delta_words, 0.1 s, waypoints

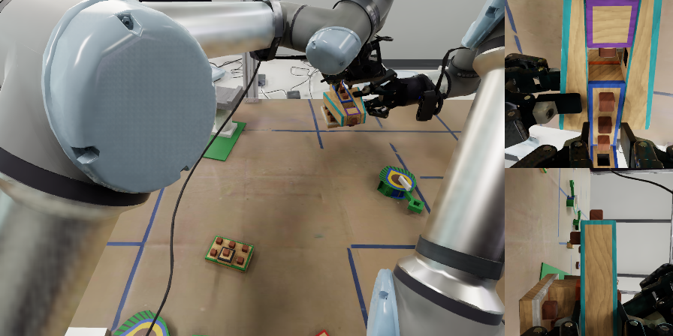R 276 369 680, -99 14 -8, -14 -99 -4, 32. L 236 335 699, 12 86 50, -99 15 -3, 31. Camera 587, 0 67 75, 100 1 0

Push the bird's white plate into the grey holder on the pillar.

R right 0 tipaway 0 close 31 L right 1 down 5 away 4 tipaway 0
